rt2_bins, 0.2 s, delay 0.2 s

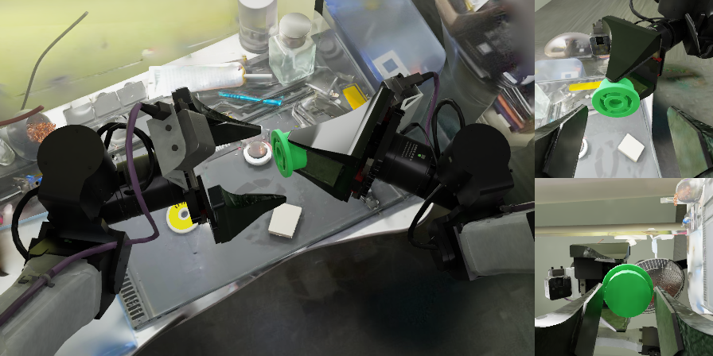R 358 -36 165, 52 85 3, -6 8 -99, 50. L 333 10 186, 21 -98 -1, -98 -21 -1, 82. Camera 53 35 806, 39 -4 -92, -11 -99 0

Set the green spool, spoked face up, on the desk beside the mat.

0 128 128 128 128 128 128 138 130 125 128 128 128 127 18
